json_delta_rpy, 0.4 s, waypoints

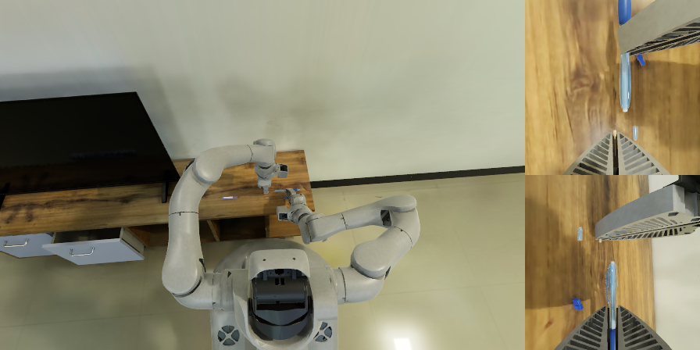R 499 -89 48, 81 17 -56, 56 0 83, 7. L 518 14 25, 0 1 -100, -100 0 0, 1. Camera -138 27 1264, 52 0 -86, -4 -100 -2

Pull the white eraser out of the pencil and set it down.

{"right": {"position": {"x": -0.2, "y": -0.2, "z": -0.1}, "rotation": {"roll": 0.0, "pitch": 0.1, "yaw": -0.1}, "grip": 0.01}, "left": {"position": {"x": 3.7, "y": 3.0, "z": -8.6}, "rotation": {"roll": -0.4, "pitch": -0.3, "yaw": -0.1}, "grip": 0.00}}
